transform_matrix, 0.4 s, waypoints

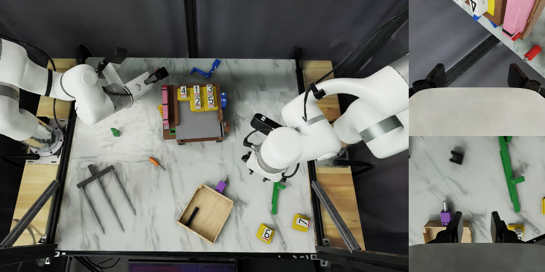R -148 -230 175, 0 0 -100, -49 -87 0, 37. L 182 99 186, 72 -53 -45, 4 67 -74, 88. Camera -317 -66 991, 33 1 -94, 1 -100 0
right matrix: 0.872 -0.490 -0.002 -0.148 -0.490 -0.872 -0.001 -0.230 -0.001 0.002 -1.000 0.175; gripper: 0.037
left matrix: -0.694 0.039 0.719 0.182 -0.513 0.674 -0.532 0.099 -0.505 -0.738 -0.447 0.186; gripper: 0.088

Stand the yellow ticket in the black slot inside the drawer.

right matrix: 0.872 -0.490 -0.003 -0.148 -0.490 -0.872 0.000 -0.230 -0.002 0.002 -1.000 0.176; gripper: 0.038
left matrix: -0.655 0.441 0.614 0.155 -0.115 0.744 -0.658 0.112 -0.747 -0.501 -0.437 0.162; gripper: 0.089
